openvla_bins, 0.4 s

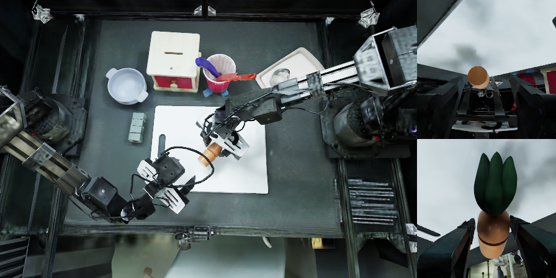R 18 30 727, -16 43 89, 74 64 -18, 37. L -66 85 685, 54 -33 77, -70 -69 19, 57. Camera 775, 1 -26 -97

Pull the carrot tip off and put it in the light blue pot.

121 123 128 128 130 136 0 128 128 128 128 128 128 240
